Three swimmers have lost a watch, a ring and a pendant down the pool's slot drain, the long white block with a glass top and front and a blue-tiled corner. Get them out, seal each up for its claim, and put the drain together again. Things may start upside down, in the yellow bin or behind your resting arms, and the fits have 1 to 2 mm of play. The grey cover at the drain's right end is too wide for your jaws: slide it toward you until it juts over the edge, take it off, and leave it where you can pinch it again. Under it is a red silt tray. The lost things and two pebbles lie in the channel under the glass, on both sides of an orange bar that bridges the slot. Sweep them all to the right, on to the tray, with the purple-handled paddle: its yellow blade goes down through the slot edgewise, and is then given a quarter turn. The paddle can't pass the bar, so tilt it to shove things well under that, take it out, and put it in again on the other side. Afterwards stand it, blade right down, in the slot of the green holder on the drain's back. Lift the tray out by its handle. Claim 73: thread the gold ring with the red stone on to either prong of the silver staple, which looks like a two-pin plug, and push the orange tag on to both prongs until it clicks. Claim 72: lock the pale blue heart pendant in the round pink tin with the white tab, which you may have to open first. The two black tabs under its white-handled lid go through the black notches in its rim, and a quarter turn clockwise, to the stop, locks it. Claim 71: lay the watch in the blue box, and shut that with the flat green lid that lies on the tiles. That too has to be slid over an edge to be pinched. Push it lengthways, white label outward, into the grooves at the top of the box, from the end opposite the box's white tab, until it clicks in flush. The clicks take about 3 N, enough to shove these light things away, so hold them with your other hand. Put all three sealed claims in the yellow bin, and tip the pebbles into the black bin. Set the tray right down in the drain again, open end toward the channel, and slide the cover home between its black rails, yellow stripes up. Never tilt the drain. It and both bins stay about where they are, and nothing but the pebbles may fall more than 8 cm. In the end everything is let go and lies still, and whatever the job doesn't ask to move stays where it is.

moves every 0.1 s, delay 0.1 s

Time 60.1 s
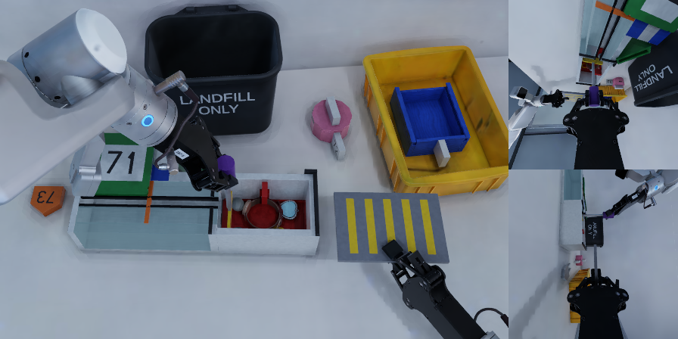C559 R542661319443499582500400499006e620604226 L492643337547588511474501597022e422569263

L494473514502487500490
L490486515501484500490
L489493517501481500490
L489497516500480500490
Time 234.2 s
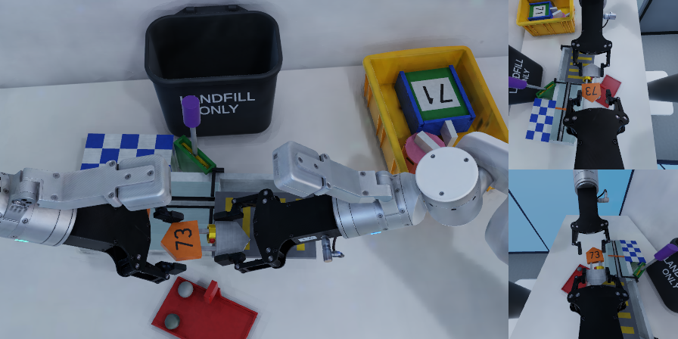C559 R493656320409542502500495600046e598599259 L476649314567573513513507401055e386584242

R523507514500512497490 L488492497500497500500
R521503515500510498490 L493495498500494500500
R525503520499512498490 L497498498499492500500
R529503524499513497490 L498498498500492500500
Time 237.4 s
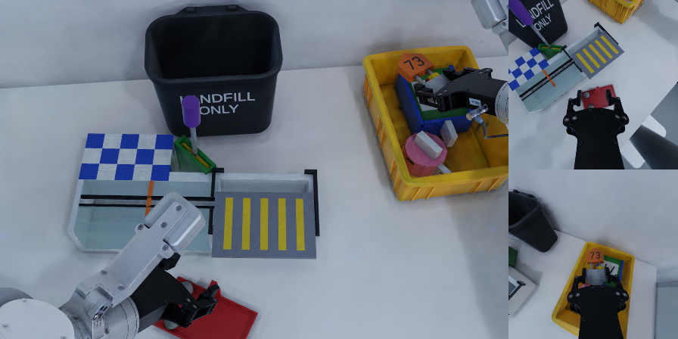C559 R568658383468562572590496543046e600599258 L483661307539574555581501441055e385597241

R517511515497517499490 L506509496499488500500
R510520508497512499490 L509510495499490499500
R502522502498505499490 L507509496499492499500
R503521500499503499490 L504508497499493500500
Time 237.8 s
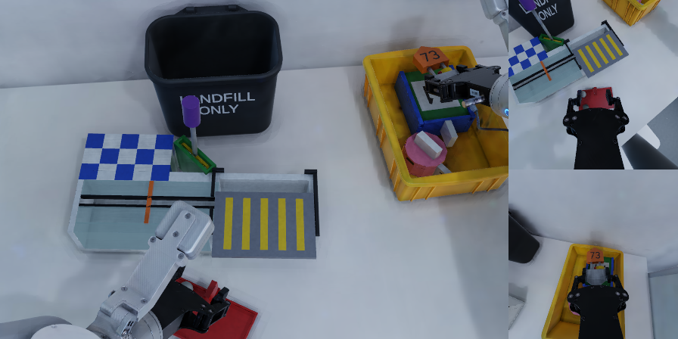C559 R572663386478564574595496531046e597601260 L484664306532574559588500453055e388600244

R503514500 L504504498500496500500
R502512499 L503504499500497500500e504509502
R502511500 L501505500e503509501
R502512499 L502506500499498499500
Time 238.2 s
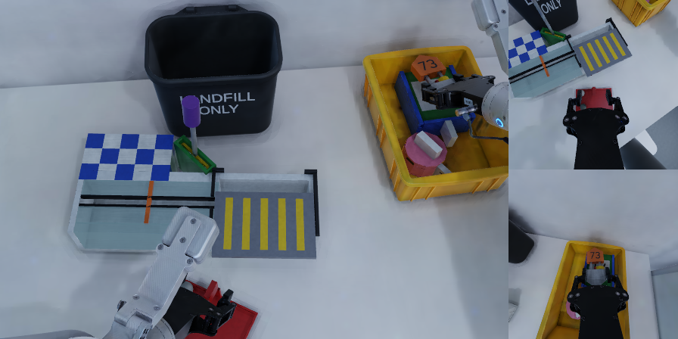C559 R572667387479564574595496530046e595603261 L485666306529574561590500457055e390603246

R502511499 L500505501500497500500
R502511499 L500505501
R502511499 L501505501499498500500
R502510498 L500505501
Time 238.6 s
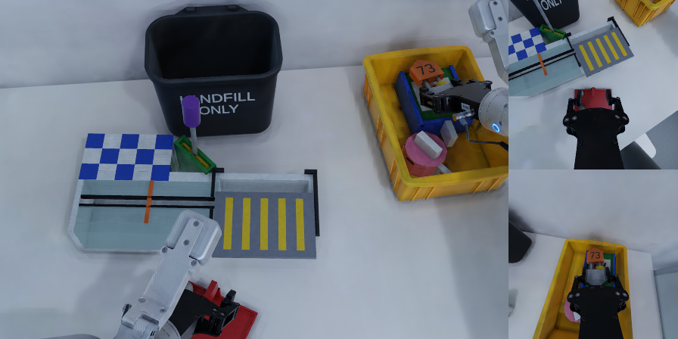C559 R572670387479564574595496530046e594604261 L486668306527574561592500460055e391605247

R502507498 L500502500
R502505499
R502503499
R502503499
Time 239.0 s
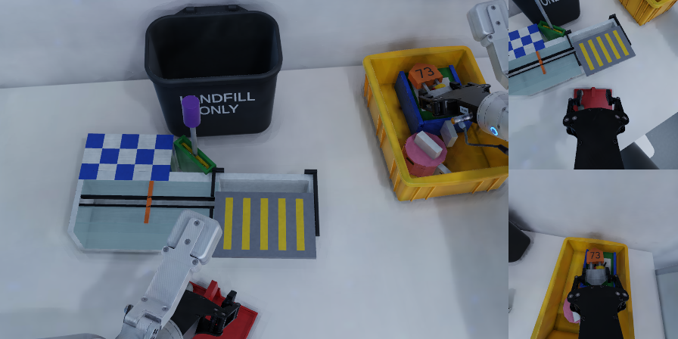C559 R572671387479564574595496530046e594605261 L486668307527575561592500460055e392605247

R501503499
R502503499
R502503499
R502503499
R502503499
R502503499
R501503499
R501502499
hold
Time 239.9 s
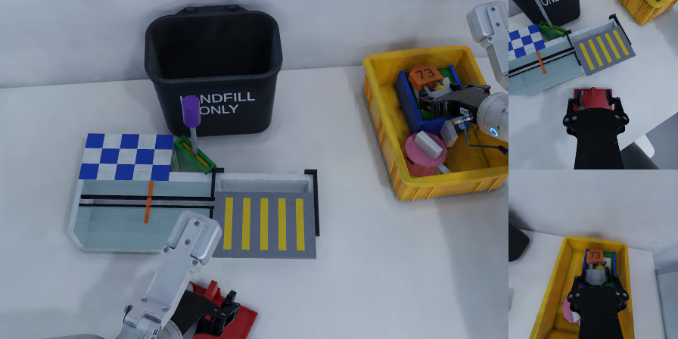C559 R572671386480564574595496530046e594605261 L486668307527575561592500460055e392605247

hold
hold
R500500500500500500514 L500500500500500500473
R500500500500500500514 L500500500500500500473
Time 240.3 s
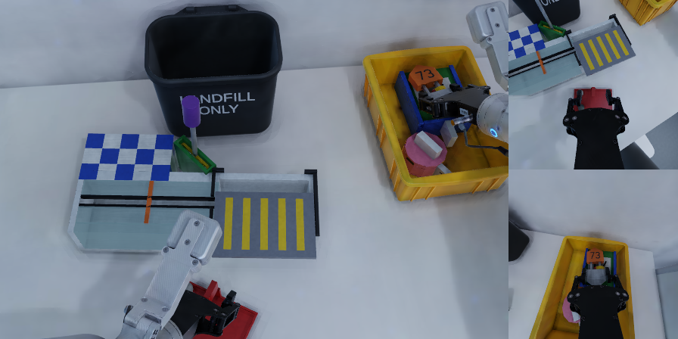C559 R572671386480564574595496530050e594605261 L486668307527575561592500460040e392605247

R500500500500500500513 L500500500500500500481
L500500500500500500495
hold
hold
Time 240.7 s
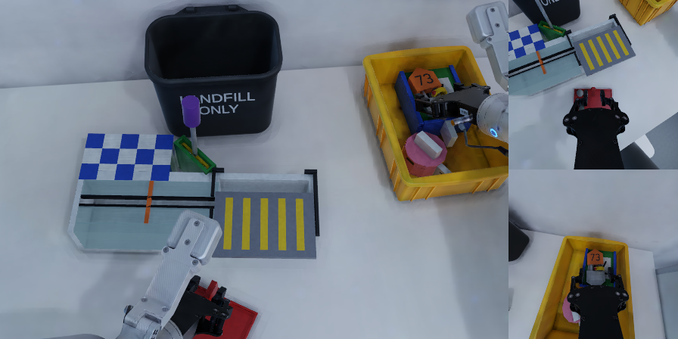C559 R572671386480564574595496530058e595604260 L486668307527575561592500460028e392605247

hold
R501487498 L500501501
R502473495 L500503501
R503461496 L500504501501501500500
R502460496 L500504501
R498466495505494497500 L499505501
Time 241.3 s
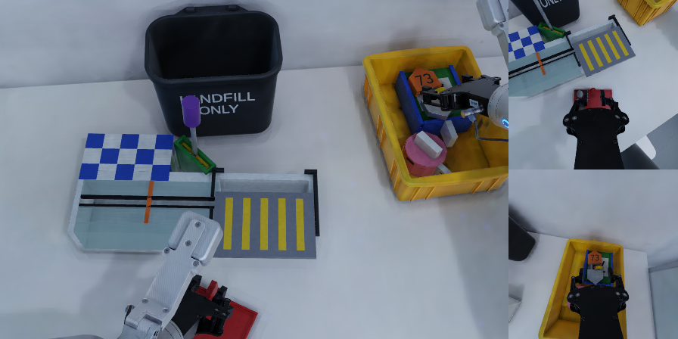C559 R573661384480565573595496530058e600601258 L486669307527574562591500459028e392606247

R495472494509489494500 L499505502
R491481488511487492500 L499505501
R488484485512487492500 L500504501500501500500
R483487480511487492500 L501504501
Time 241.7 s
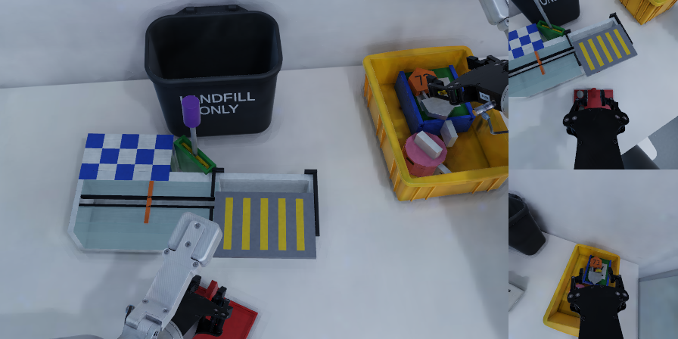C559 R568651379472555579586478546058e607597251 L486670307528574562591500459028e392606247

R480487477511487492500 L499504501
R478487474511488492500 L500504501
R478488472511489492500 L500504501500501500500
R484492479508492495500e511502484 L500503500
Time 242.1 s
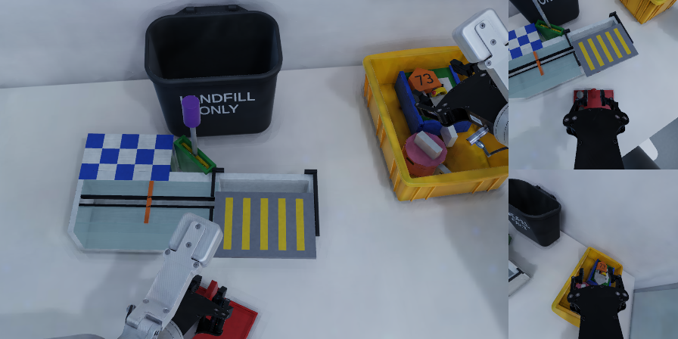C559 R560647371466547581575462554058e612596245 L486671308528573562591500458028e392606247

R484494478507493495500e510503485 L499503500
R482495473509493494500 L499503501
R480495472508493495500 L499504501
R482498472507493495500 L500503501
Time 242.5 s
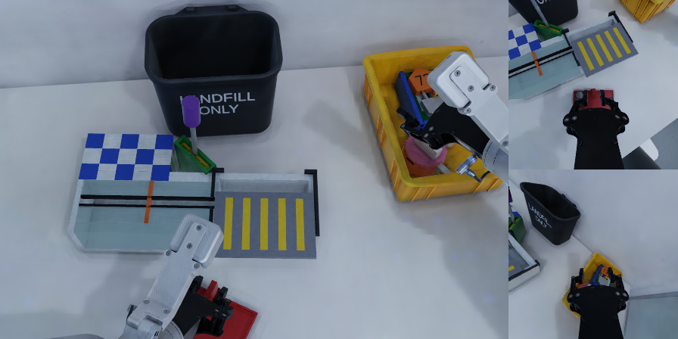C559 R552643361461540583565448555058e617596238 L486672308528574562591500458028e392607247

R481497470509493494500 L500503500
R480498468509493494500 L501503500
R480500467508494494500 L501503501
R481502467508494494500 L501503501
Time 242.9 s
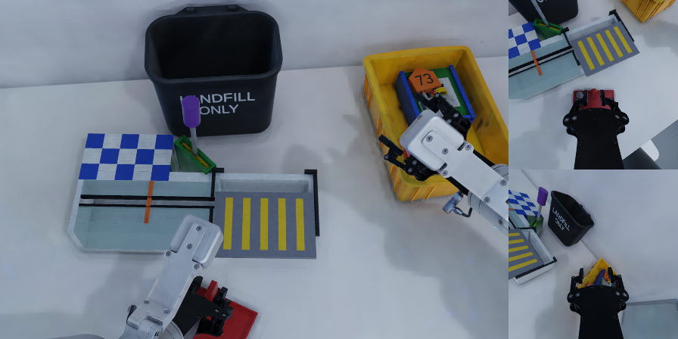C559 R545642351457533584555436553058e619595233 L486672308528574562591500458028e392607247

R480503466508494494500 L500503501
R488503479505496496500 L500503500
R488505479505496496500 L500502500
R485505474508496494500 L500502500
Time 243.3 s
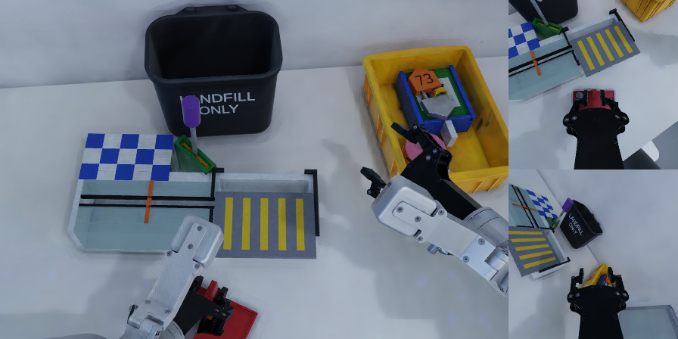C559 R539642341454527584546426549058e621595230 L486673308528574562591500458028e392607247

R479509466508495494500 L501503501
R487507478504497497500 L501502501
R488510480505497496500 L501502500
R486510476509496494500 L500502500
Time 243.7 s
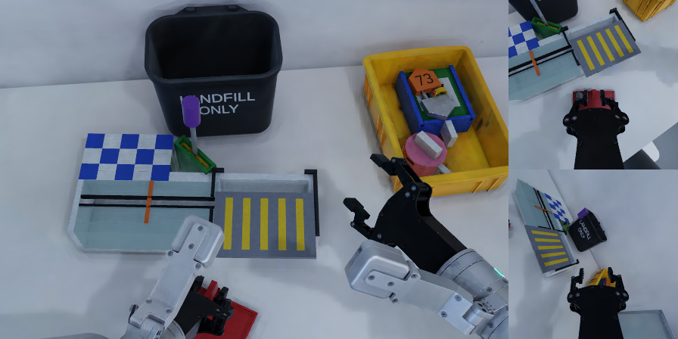C559 R533644332452522585538418543058e621596229 L486673308528574562591500458028e393607247

R479517469508495494500 L500503500
R479520471509496494500 L500503501
R479523473509496493500e494519506 L500502501
R480525475508496493500e493520506 L501502500
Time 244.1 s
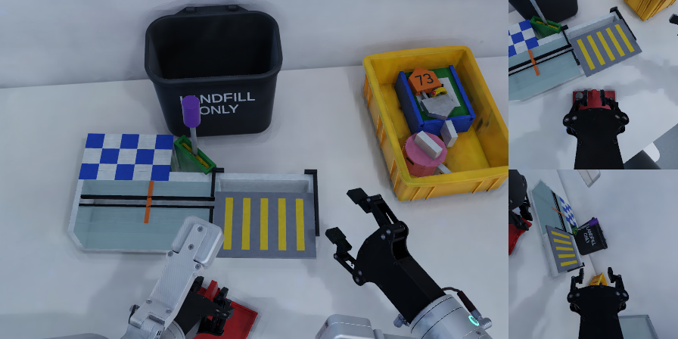C559 R525650321448515584526409532058e619601231 L486674309528574562591500458028e393607247

R480527479509497494500 L501502500
R479530482510497493500 L501503500
R481529484508497493500 L501502501
R483526490508497493500 L501502501
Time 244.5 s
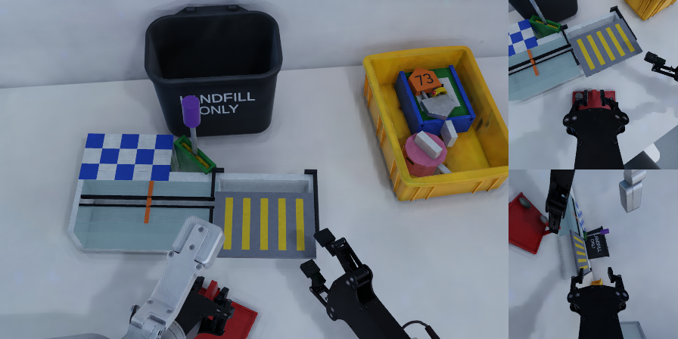C559 R516661314445507583514403517058e614610236 L486675309528574562591500458028e393608247

R485523496509498493500 L500502501
R486520498507499494500 L500502500
R488516498506499496500 L500502500
R493508499503499498500
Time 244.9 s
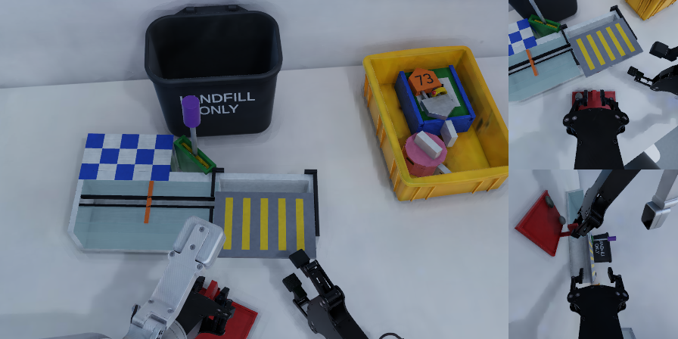C559 R511667313444503583507401508058e610615240 L486675309528574562591500458028e393608247

R495506502502500498500 L500502500
R494504505504500497500
R493504505504499497500 L501502500
R495504505503500498500
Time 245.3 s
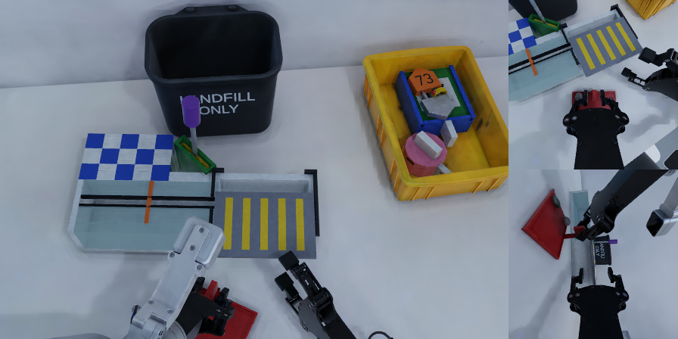C559 R509669315444502583503400504058e607618242 L486675309528574562591500458028e393608247

R495503505503500498500
R494502505503500498500
R495503505503500498500 L500502501
R497502503
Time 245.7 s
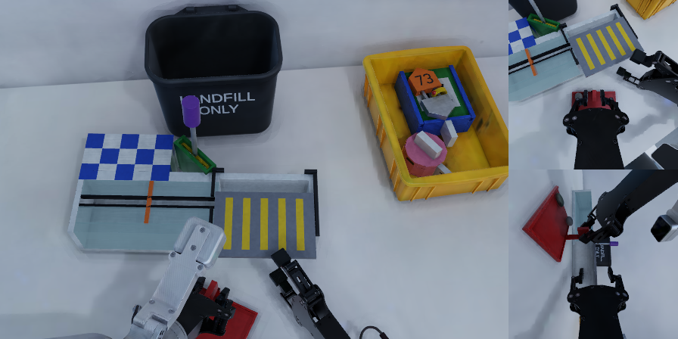C559 R507670316444500583500400500058e605619243 L487676309528574561591500458028e393608247

hold
hold
hold
R497500503500500500471 L500500500500501500471
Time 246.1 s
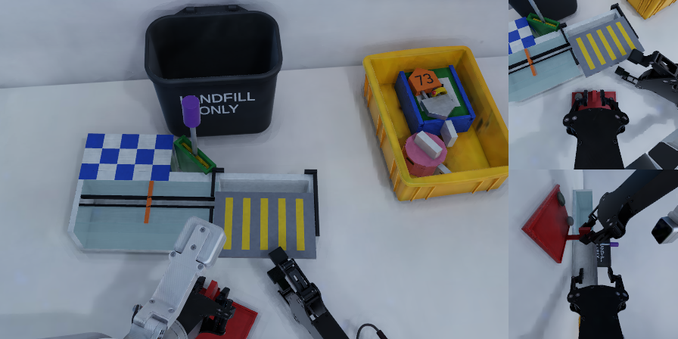C559 R507670317444500583500400500058e604620244 L487676309528574561591500458028e393608247

R494500507500500500471 L500500500500501500471
R492500510500500500480 L499500500500500501482
R493498511500500500495 L498499500500500501493
R496498507 L498499500500500501492
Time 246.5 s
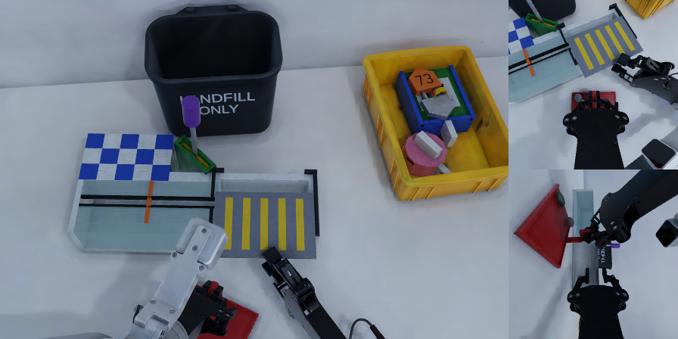C559 R505671319444500583499400500031e602621246 L487676309529574561591500457008e393608247

R497497506 L499500500500500500492
R496498507
R496498507
R496498507
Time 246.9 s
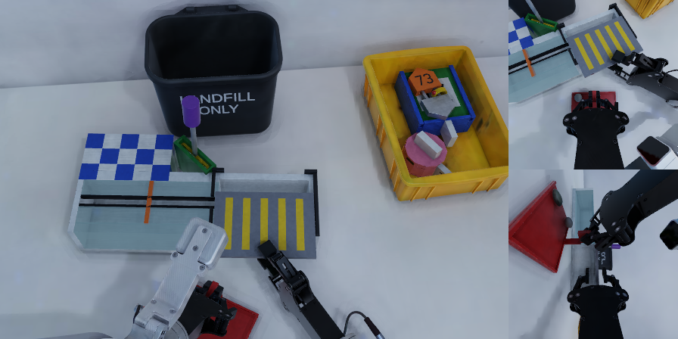C559 R503670321444500583499400500031e601621247 L487676309529574561590500457008e393608247

R496499508
R496498507
R498498504
R499498502
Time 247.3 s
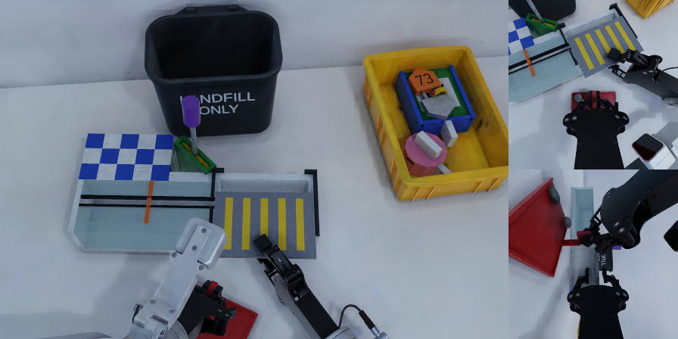C559 R502670323444500583499400500031e600621248 L487676309529574561590500457008e393608247

R500499502
R500499502
R500499502
hold
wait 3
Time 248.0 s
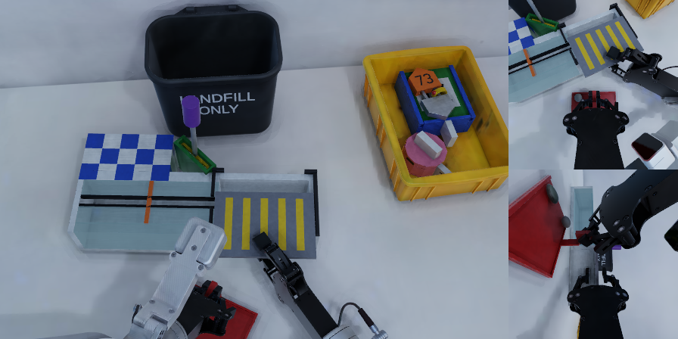C559 R502670323444500583500400500031e600621248 L487676309529574561591500457008e394608248

hold
R500500500500500500469 L501490499501500504492
R500500500500500500469 L503481499503500508492
R500500500500500500481 L508468502506502509492
R500502499499500500495 L510461505506503509492
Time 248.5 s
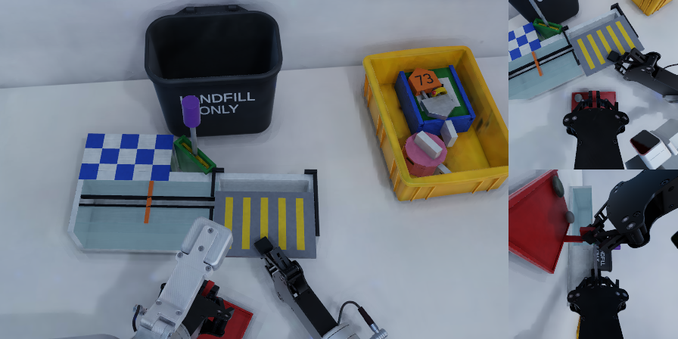C559 R502670324444500583500400499006e600621248 L486671308521574563590510458008e395606250

R500501499500500500495 L508471505505503505492
R500501499500500500495 L505471509504504500492
L500468510502504499492
L497459516503504499492
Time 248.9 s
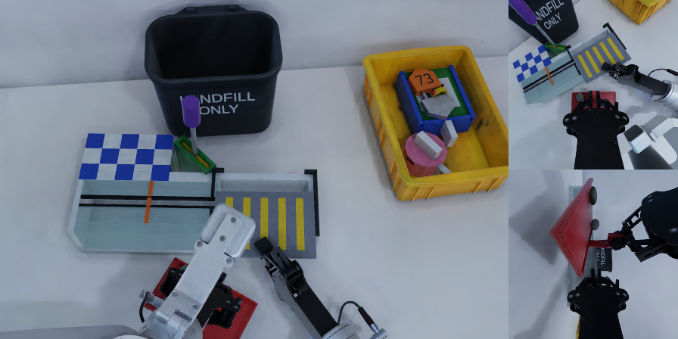C559 R502670324444500583500400500006e600621248 L488657311522573565587515453008e396600252

L499473511502503499492
L498473512502502499492
L498469512501503499492
L496459518503503499492
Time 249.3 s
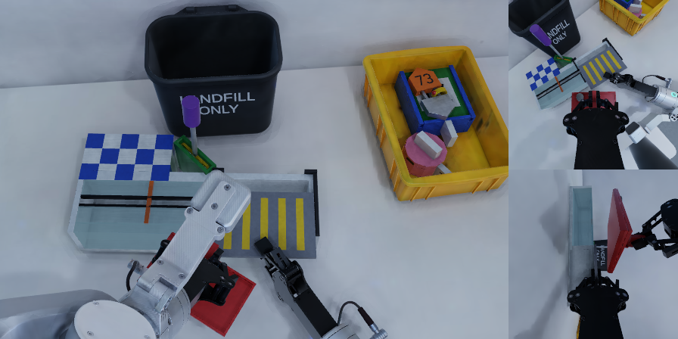C559 R502670323444500583500400499006e600621248 L488648314526572564585515449008e394595251

L497473513503502499492
L497474513503502499492
L498470514502503499492
L497460519503502499492
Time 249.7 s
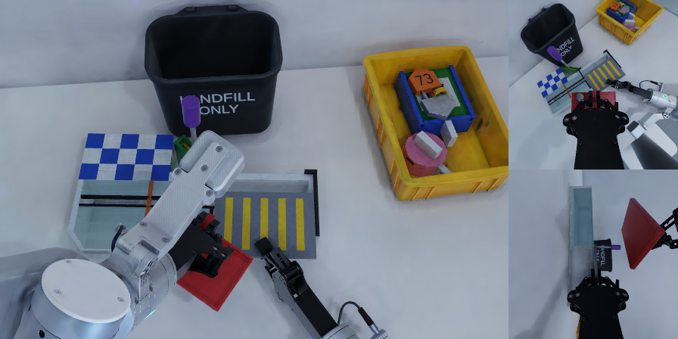C559 R502670323444500583500400499006e600621248 L487636319530570565582515445008e392590250

L497474513
L498474514502502499492
L498470516502503499492
L496461523504502498492
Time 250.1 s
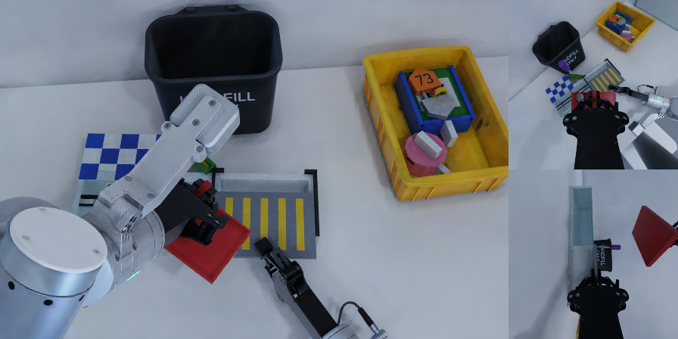C559 R502670323444500583500400499006e600621248 L487628323532569565581516443008e392586249

L498475515
L499477517502500498492
L501475522502501498492
L500468528504501498492
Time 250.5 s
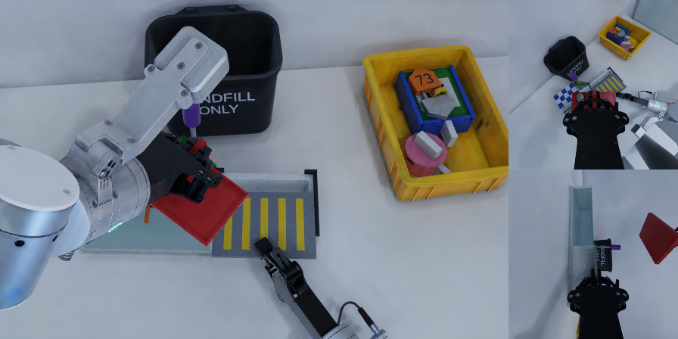C559 R502670323444500583500400499006e600621248 L486618331535567566580515442008e393583250

L500479517
L502487522502498498492
L505492531503497497492
L506492537503496497492
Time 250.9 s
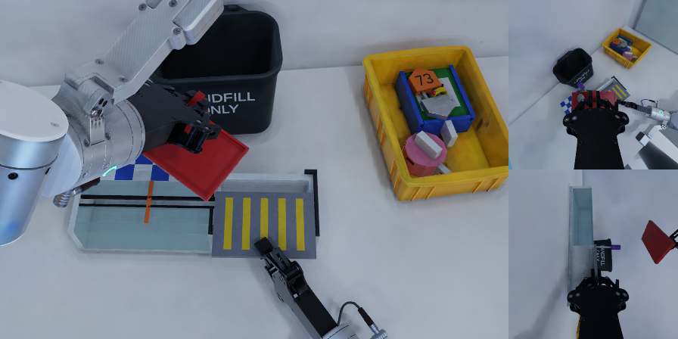C559 R502670323444500583500400499006e600621248 L486612341536563569581515444008e397582253

L506502535502495498492
L507509535503493498492
L508515534502492498492
L506510521501496498492
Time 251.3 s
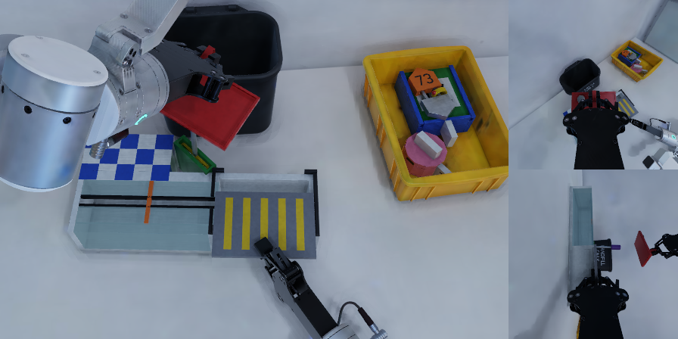C559 R502670323444500583500400499006e600621248 L489614355531559574587515452008e404584258

L505510521501495499492
L505512528502491498492
L509518532502490498492
L507512519501494499492
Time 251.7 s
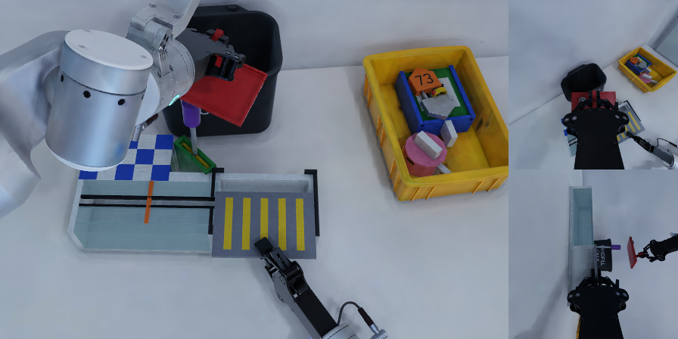C559 R502670323444500583500400499006e600621248 L491619366524557579592514463008e413587263

L506511520501493500492
L505511529503490499492
L509517532502488499492e540516513
L506512519501493499492e526512508
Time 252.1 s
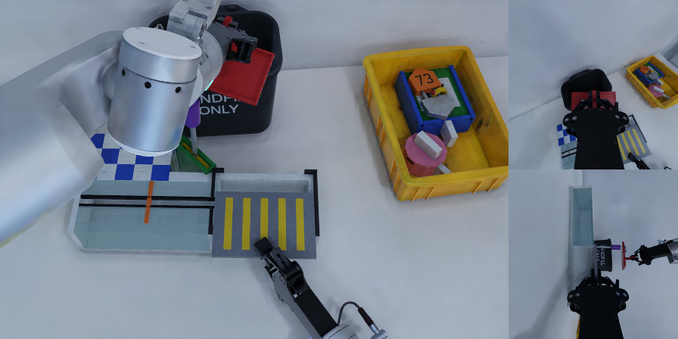C559 R502670323444500583500400499006e600621248 L493624376513554583596514476008e425590267

L508509519501493496492
L503508530501489494492
L505508522500492495492
L502499507499499490492
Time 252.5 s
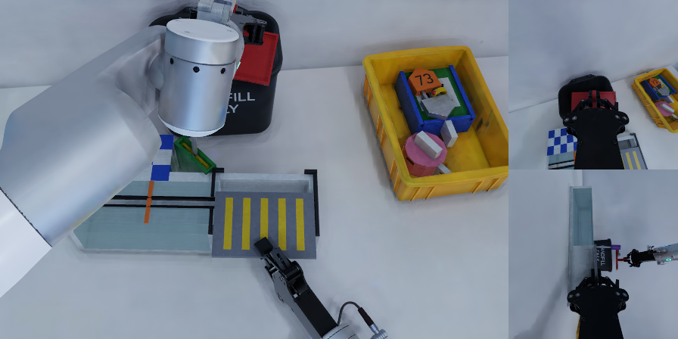C559 R502670323444500583500400499006e600621248 L494627384507553584599509486008e432593268

L495491501499503484492
L488488501498504481492
L487489500498504481492
L488489500498504481492
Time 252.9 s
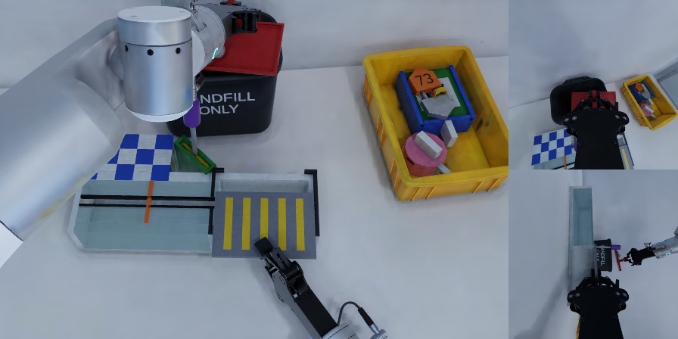C559 R502670323444500583500400499006e600621248 L492624384525552581597484480008e426595267

L488491500498505481492
L487492500498505481492
L486493501498504482492
L486493501497504482492
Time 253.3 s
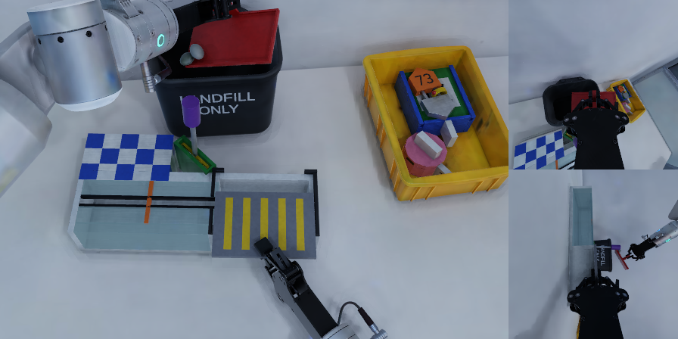C559 R502670323444500583500400499006e600621248 L488620383547545576585456473008e417598264

L485494501497504481492
L483496503497504481492e492514494
L483499503497504482492e496514496
L488500503498501489492
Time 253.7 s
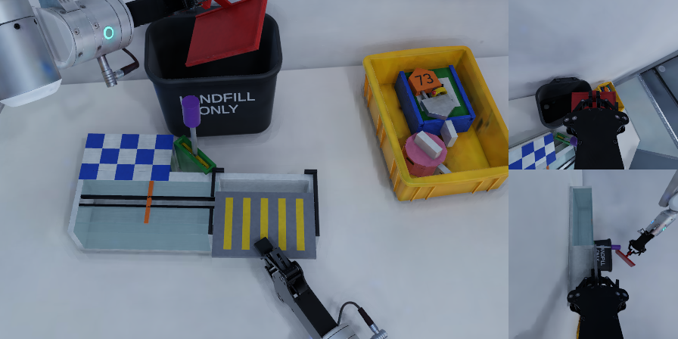C559 R502670323444500583500400499006e600621248 L484618383562535571571436470008e414601263

L489500502499501491492
L493497501499503489492
L489500502498502489492
L492500502499501493492
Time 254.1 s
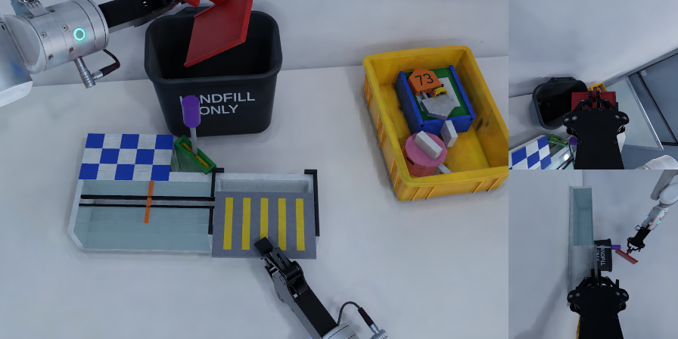C559 R502670323444500583500400499006e600621248 L480618384568527568560426469008e414604262

L494500502499501493492
L494499501499502491492
L493500502498503489492
L496500502498502492492
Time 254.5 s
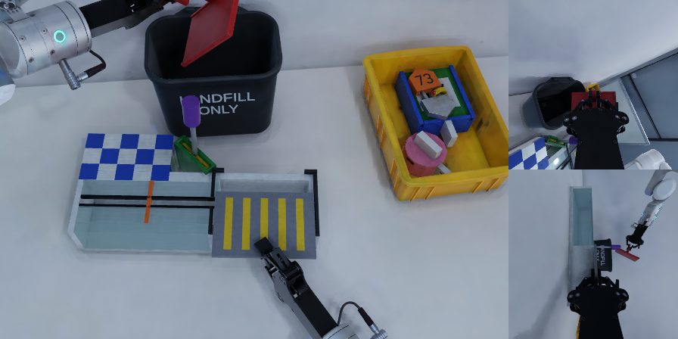C559 R502670323444500583500400499006e600621248 L477618384573521565550419469008e414605262

L498500502499500497492
L502497500
L502497500
L502498500
L501498500
L501498500
L501498500
L501498500
L501498500
hold
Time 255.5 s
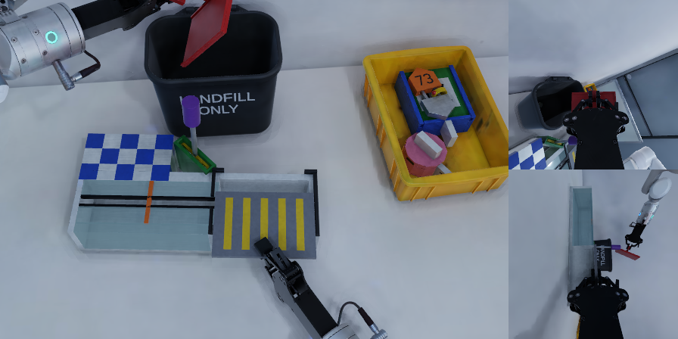C559 R502670323444500583500400499006e600621248 L477618384574520565549418470008e415604262

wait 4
R501494496 L506490496499499505492
R501488493 L512479492498499510492
R505483494 L520478483500499512492
R510480497501500499494 L524487476500498513492
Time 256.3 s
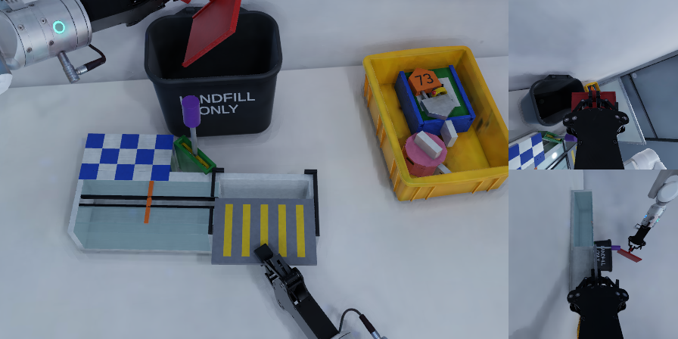C559 R503668319443503582499400502006e603619246 L482613380568532566561425474008e412603261

R513478500 L525497473499498512492
R514478501502501499494 L523501472500498511492
R515479501502500499494 L521504470501498511492
R517479502502500499494 L521507468501498511492
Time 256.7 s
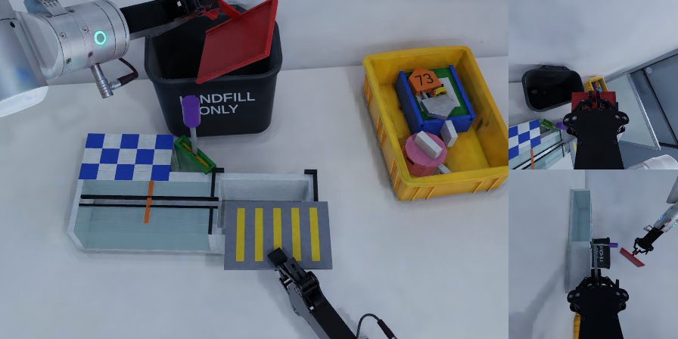C559 R509665317444506582496400504006e608614244 L490614369558542569574437477008e408604259

R511483503 L515506479500499507492e498508497
R511485504503500500495 L513509479500498507492e500509498
R515487503 L513512474501496510492
R521487505503501499494 L519514467501498512492
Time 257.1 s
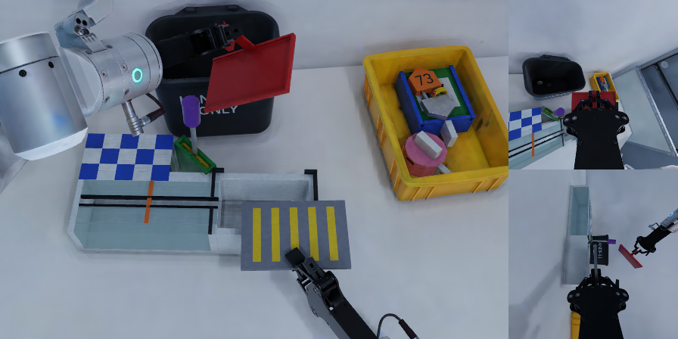C559 R514663317444507582495400504006e611611241 L495617360550548572581445480008e407606258

R512487505 L511510480501499508492
R513487505 L510513483501498508492
R517488504 L510520479501496512492
R520488505502500500495 L515522476500498512492
